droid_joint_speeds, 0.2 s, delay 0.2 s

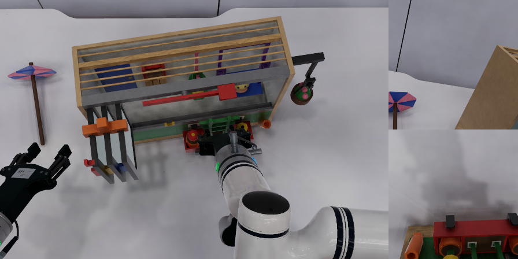R joints 48 111 35 96 8 -81 80, 382 -42 114, 57 8 -81, -15 99 -1, 37. L joints -35 -62 22 -117 63 71 19, 330 238 190, 81 -31 -50, -16 -93 33, 53. Camera 156 4 868, 30 0 -96, -1 -100 0

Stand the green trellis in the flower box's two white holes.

[0.00, 0.00, 0.00, 0.00, 0.01, 0.00, 0.00, 0.08, -0.04, -0.07, -0.05, 0.17, -0.10, -0.07, -0.07, 0.01]
